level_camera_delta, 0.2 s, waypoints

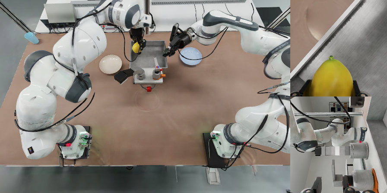R 116 584 489, -75 0 -66, -2 100 3, 32. L -52 673 625, 1 100 0, 68 -1 -74, 59. Camera 937, -1 94 35, 100 1 0

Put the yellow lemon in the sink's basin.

R500500500500500500501 L501506496500500500459
